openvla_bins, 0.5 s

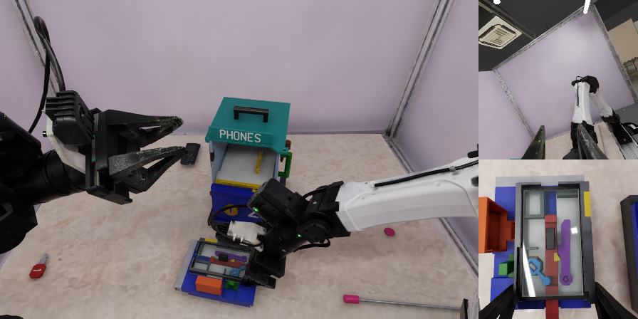R 24 223 662, -49 59 64, 21 -63 75, 83. L -75 -25 346, 94 -28 -17, 20 90 -40, 34. Camera 664, 0 -76 -65

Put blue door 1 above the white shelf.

136 87 98 132 123 136 114 128 128 128 128 128 128 92
